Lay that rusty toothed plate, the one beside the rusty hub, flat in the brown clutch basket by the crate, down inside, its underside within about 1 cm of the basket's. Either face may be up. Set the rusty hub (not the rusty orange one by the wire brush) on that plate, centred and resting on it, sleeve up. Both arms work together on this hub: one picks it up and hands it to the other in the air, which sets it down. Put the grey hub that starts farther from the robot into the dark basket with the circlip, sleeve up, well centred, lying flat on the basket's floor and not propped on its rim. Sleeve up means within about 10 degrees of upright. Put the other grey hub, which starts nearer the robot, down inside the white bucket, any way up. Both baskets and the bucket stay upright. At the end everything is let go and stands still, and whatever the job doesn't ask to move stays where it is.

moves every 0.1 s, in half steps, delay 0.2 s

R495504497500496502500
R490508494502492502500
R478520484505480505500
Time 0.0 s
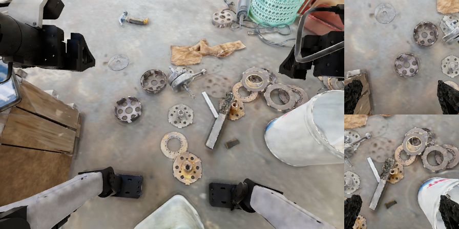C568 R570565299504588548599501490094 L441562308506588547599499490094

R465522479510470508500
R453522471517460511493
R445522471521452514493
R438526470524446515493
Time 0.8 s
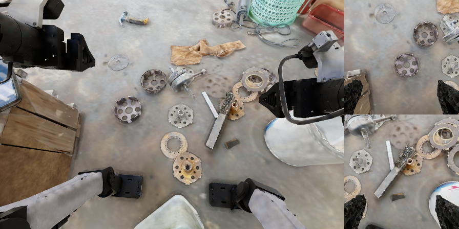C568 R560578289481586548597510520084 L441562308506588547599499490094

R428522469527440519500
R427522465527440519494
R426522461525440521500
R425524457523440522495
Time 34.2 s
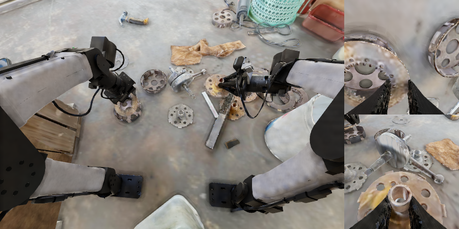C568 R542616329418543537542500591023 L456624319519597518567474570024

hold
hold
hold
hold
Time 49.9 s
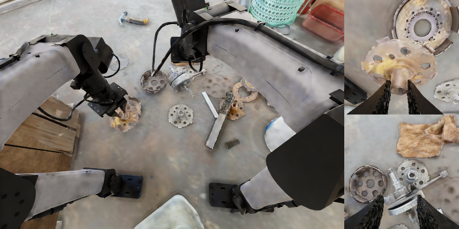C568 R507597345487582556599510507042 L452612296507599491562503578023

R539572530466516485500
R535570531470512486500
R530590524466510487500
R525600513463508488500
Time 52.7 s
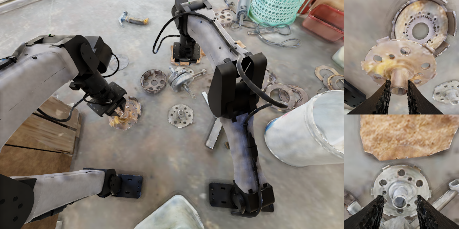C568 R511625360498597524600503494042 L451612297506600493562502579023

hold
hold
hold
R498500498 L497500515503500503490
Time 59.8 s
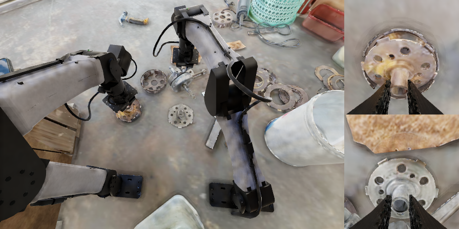C568 R510631358497599516600504494024 L451625309489599507562501578023

R536494513 L489514506
R538494514 L488516509
R540494514 L486518509
R542494513 L488518509
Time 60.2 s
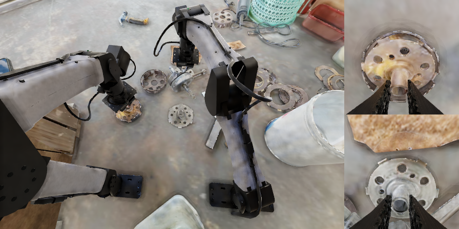C568 R510631358496599515600505495024 L450626310490599507561501579023

R542496513503504497500 L489514505
R542496513503504495500 L493510504
R542496513503504495500 L494506501
R542496513503504495500 L494506501
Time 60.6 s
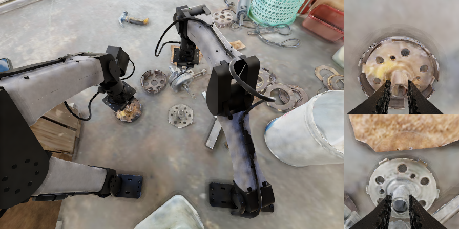C568 R510631358494599515600507496024 L449628311490599507561500579023

R542496513503506495514 L494506501498504500520
R542496513503506493510 L494504501498506500520
R538490516505506495505 L494504499498504500512
R525482519509502494500 L496504499
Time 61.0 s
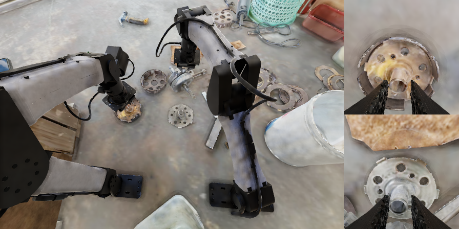C568 R511632357494599513600507495032 L449628311490599507561500579036

R512482516509500496500
R501482512508500498500
R496482511508500500500
R496482511508500500500
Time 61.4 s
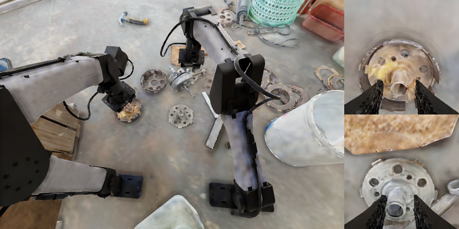C568 R516633358496599513600504493035 L448629312490599507563501578042

R496482511508500500500
R496484511506500501500
R495484507
R493484508
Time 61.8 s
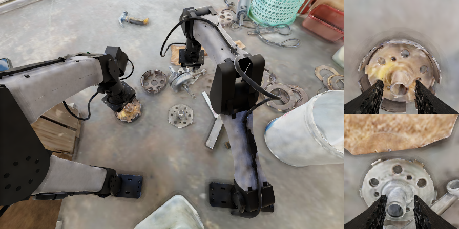C568 R516633358497599513600504493035 L448629312490599507563501578042

R491486506
R491486506
R491488504
R492492500
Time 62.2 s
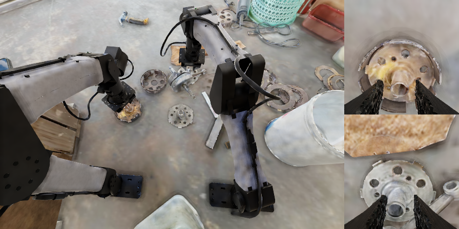C568 R516632359498599515600503493035 L448629311490599507563501578042

R491500496
R492504493
R492504493
R494504493
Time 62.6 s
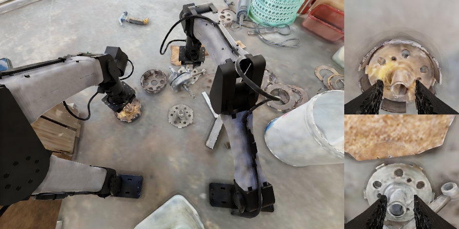C568 R516631360498599517600503493035 L448629311490599507563501578042

R497504495
R495502495
R497502495
R497502497
R497502497
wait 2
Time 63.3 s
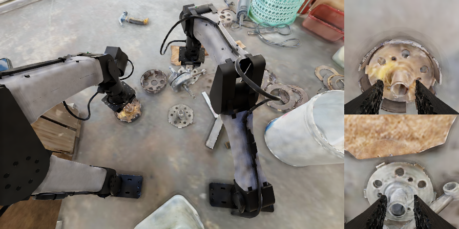C568 R516631360497599516600504493035 L448629311490599507563501578042

hold
R500496502
R500496502
R500496502
R500496502
R501496504502508500500 L502488500
R503496503502516500500 L500478500
R503496503502528500500 L495456495500504500500
R505498503502536498500 L488432490500508500500
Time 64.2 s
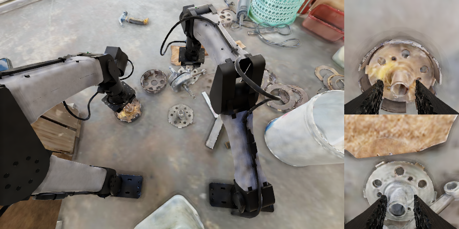C568 R516632359497599515600504492035 L448629311490599507563501578042

R504498501500540498500 L474416483502518500500
R504498501502538498500 L466410477504524501500
R504502499499534496500 L467420472504526501500
R503512493497528495500 L473436471502528500500
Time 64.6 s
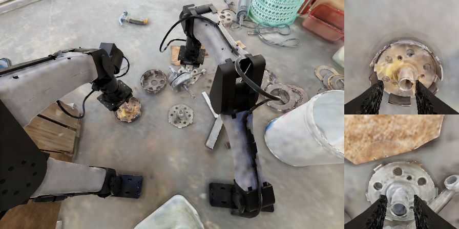C568 R516631360497599516597506478035 L446624310490599506564502577042

R503512493497522495500 L478448474500528500500
R500514492495516495500 L479454478502526500500
R500514492495514495500 L484456481504524499500
R502514491494512493500 L486460485504522499500
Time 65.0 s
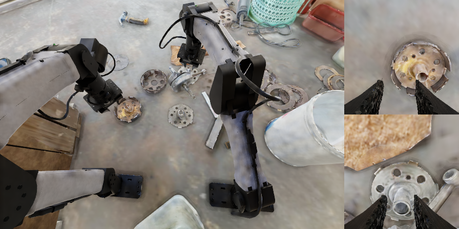C568 R516630360498599517594507466034 L440618306490599506571502570042

R502518491494508493500 L494466489504518501500
R502524489494508493500 L495468489504516501500
R501528487492508493500 L493468487504514499500
R501530487492508493500 L491466486504514499500
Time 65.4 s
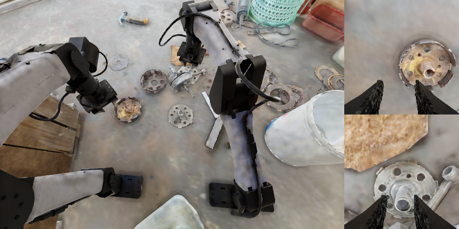C568 R515629360498598517592508462034 L438616304491599507576502565042

R500526490492506493500 L493470487504512499500
R500526490492504493500 L500472492504510501500
R500526490492504493500 L503474493504508501500
R500528490492502493500 L503476495504506499500
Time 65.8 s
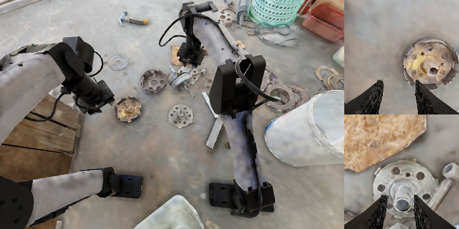C568 R515629359499599516591508459034 L436614303492599507579502562042

R502530489490502494500 L503476495504506499500
R500530490492502493500 L503474495504504501500
R502532489492502493500 L502476498506504501500
R504532489490502494500 L502482502
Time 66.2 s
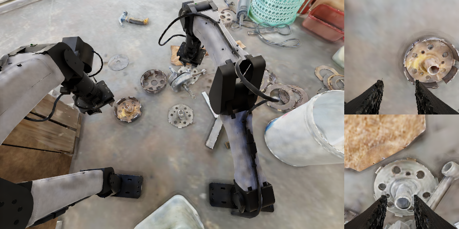C568 R515629359499599516591508459034 L436614303492599507580502561042

R506530490491500496500 L501490506
R507520494495500497500 L501496506
R506500499 L501498504
R503488503
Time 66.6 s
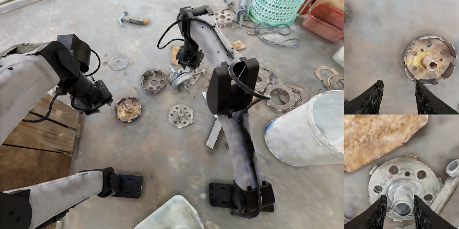C568 R515633358501599512591504458034 L436611302492599509580501560042

R500478508
R501478506
R499478506
R499478506
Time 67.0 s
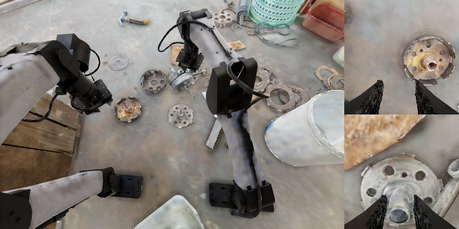C568 R515635357502599510591503458034 L436611302492599510580501560042

R499480506
R499484506
R499488506
R501492504
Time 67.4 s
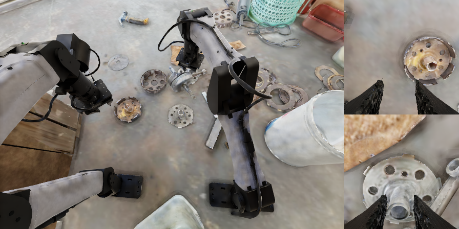C568 R515634357502599512591503458034 L436611302492599510580501560042

R501496504
R498496502
hold
hold
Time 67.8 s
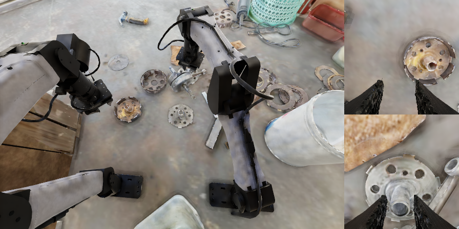C568 R515633357502599512591504458034 L436611302492599510580501560042

hold
hold
R500502502500500500466
R500502500498500500466
R500502500498500500478
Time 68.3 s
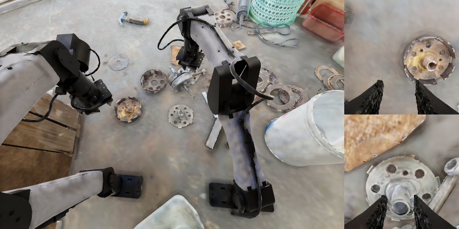C568 R515633357502599513591504458029 L436611302492599510580501560042

R498500502500500500478
R498506498498500500478
R499510496
R502508498500500500490
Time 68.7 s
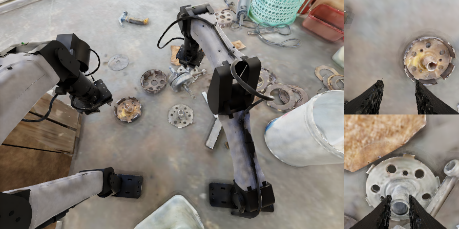C568 R515631358501599514591505458023 L436611302492599510580501560042

R503508503504500501490
R502506508509500502490
R501488524517500504490
R499484533522498506490
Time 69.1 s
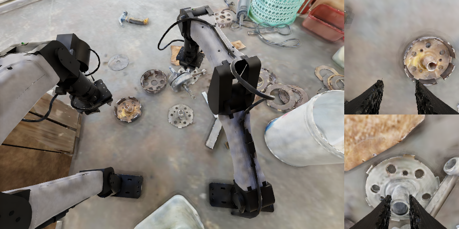C568 R515633357502599513591504458024 L436611302492599510580501560042

R496480546526496507490
R494474559530494508490
R490460568534490507490
R489448574539488508490
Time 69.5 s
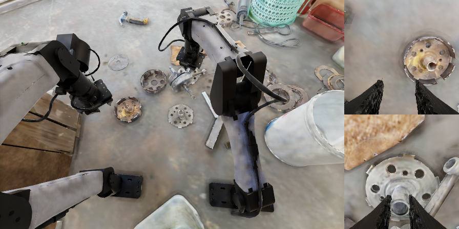C568 R515632357501599515591506459023 L436611302492599510580501560042

R486426567539484508490
R482404559541480510490
R473376547543474509490
R461350539547470510490
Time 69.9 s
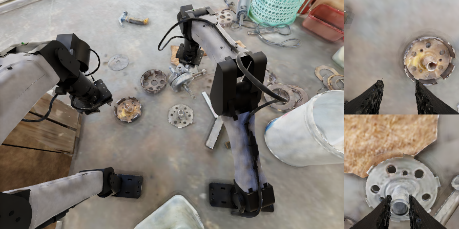C568 R514631362498597523593510465023 L436611302492599510580501560042

R443342519545464509490
R429350501541458508490
R410382483532456505490
R403408470526454505490
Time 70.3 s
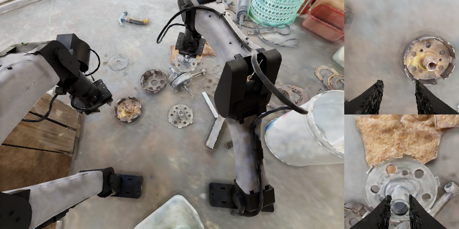C568 R512617365494593536597514479023 L436611302492599510580501560042

R411428468521460504490
R421436464517464502490
R424436461517466502490
R429438456515470503490
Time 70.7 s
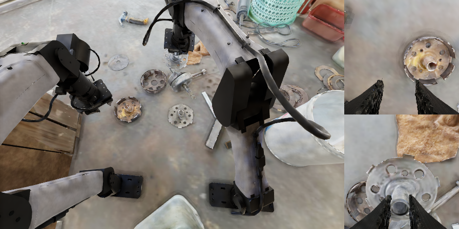C568 R500608359488591539599513500023 L436611302492599510580501560042

R432446443510472500490
R435456436507474496490
R443464435505478495490
R453474435503480493490
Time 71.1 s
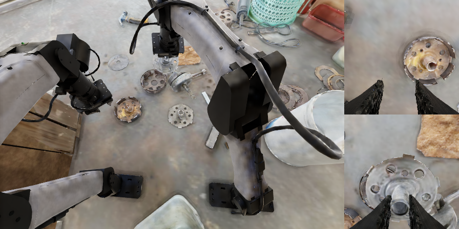C568 R490605351484592537598511514023 L436611302492599510580501560042

R467480444505482493490
R478480454505486493490
R485476467507488494490
R489474476507490496490
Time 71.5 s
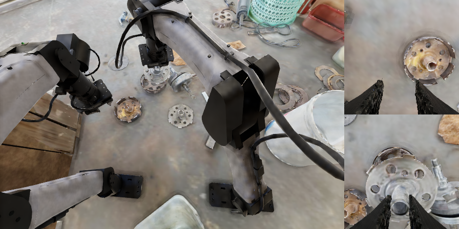C568 R482606341485594531597507525023 L436611302492599510580501560042

R493478477507490496490
R495478479507490496490
R496478480507492496490
R494476483508492498490
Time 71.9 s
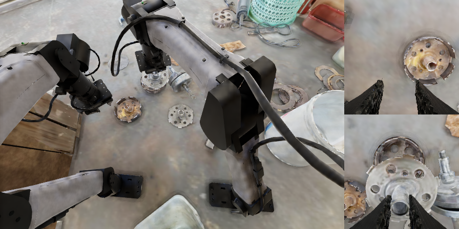C568 R481608336488595529596503529023 L436611302492599510580501560042

R495472487508494500490
R495474487508492500490
R497476486508492498490
R497474488508494500490
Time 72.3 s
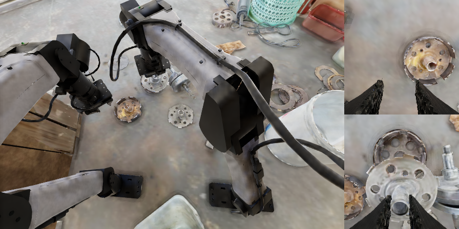C568 R480610334490596527595501532023 L436611302492599510580501560042

R496472493509494502490
R497470495509496502490
R497468497509496504490
R497468497509498504490
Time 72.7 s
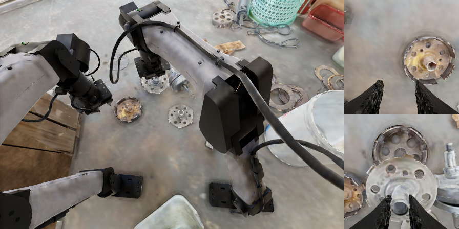C568 R480610333491596526594500534023 L436611302492599510580501560042

R495468497509498504490
R494470499509498504490
R492480502507498503490
R495494505
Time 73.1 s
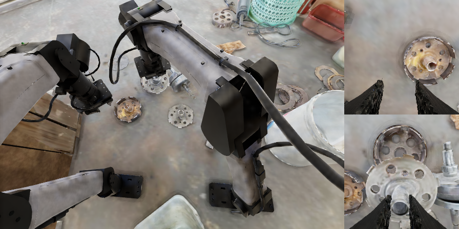C568 R481608332490596528594500534023 L436611302492599510580501560042

R497506507
R497506507
R497506507
R497506507
R497506507
R497506505
R497506505
R499506504
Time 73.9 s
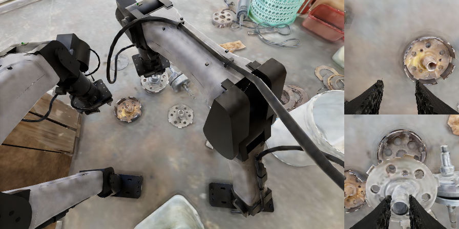C568 R480605332489595530594500535023 L436611302492599510580501560042

R499506504
R498506502
R494508518506500501490
R489508533511500502490
R482514551517500502490
R478522560521500502490
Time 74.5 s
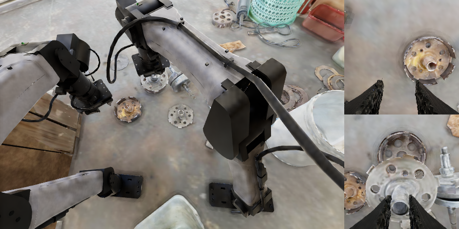C568 R480605333489594531594500535023 L436611302492599510580501560042

R479528562523502503490
R480526560523502503490
R487520544517502502490
R493532532511500502490
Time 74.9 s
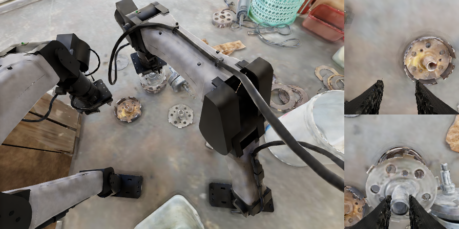C568 R477608340487591539594498535023 L436611302492599510580501560042

R497540523506500499490
R498546519506500499490
R498536517
R499532515
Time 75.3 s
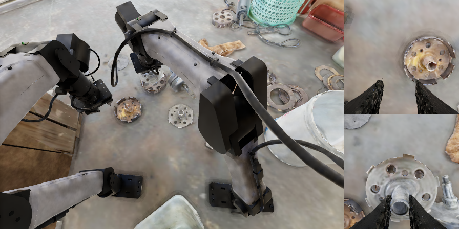C568 R475611344486588545594497535023 L436611302492599510580501560042

R499528515
R501530512
R502534510
R502534508
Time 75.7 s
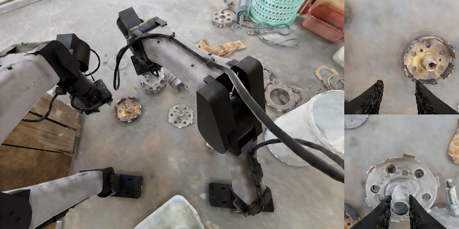C568 R475614345486588546593496535023 L436611302492599510580501560042

R502528508
R502524508
R504520507
R503518505
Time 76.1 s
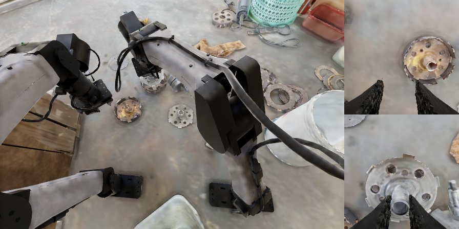C568 R474616346486588546593496535023 L436611302492599510580501560042

R503520505
R503520503
R503518503
R502512502
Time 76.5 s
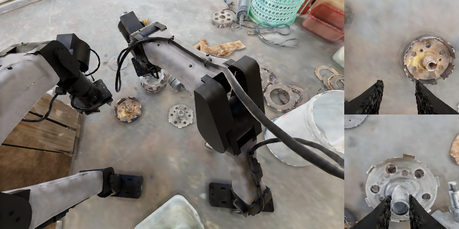C568 R474616346486587547593496535023 L436611302492599510580501560042

R500504502
hold
hold
hold
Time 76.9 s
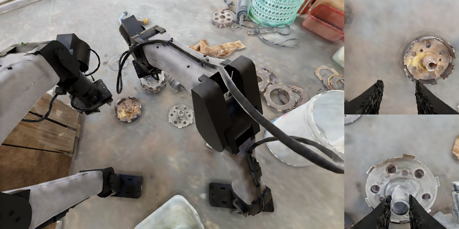C568 R474619346487588546593496535023 L436611302492599510580501560042

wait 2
R502502500502504502490
R502506502505506503490
R502510502505506503490
R501502504505506505490
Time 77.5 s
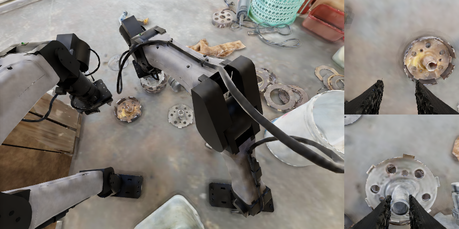C568 R475620346487587547594495535023 L436611302492599510580501559042

R495494507506504507490
R495492507506504507490
R497494505506504507490
R498498500503504505490
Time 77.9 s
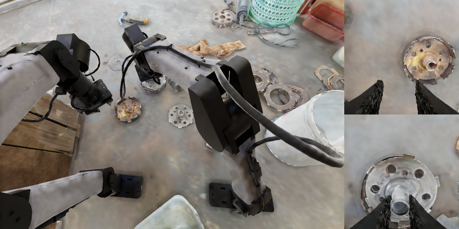C568 R475624346488588547594494535023 L436611302492599510580501559042

R498496498503504505490
R498490498503504505490
R499490496503504505490
R501490494503506505490
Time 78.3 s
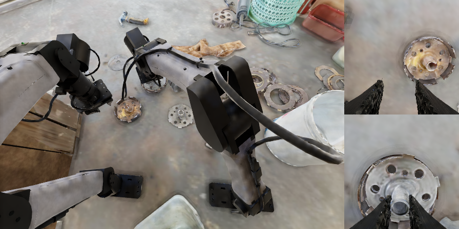C568 R476626346488587547594494535023 L436611302492599510580501559042

R500486492503506505490
R501488487503504505490
R503490487501504504490
R503492485
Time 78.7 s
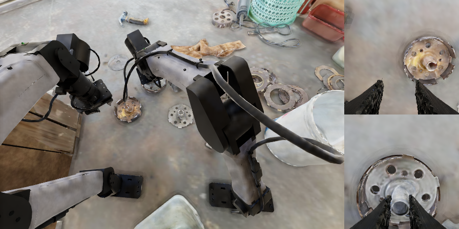C568 R476627346487587548594495534023 L436611302492599510580501559042

R503494485
R503492485
R503494485
R502494483
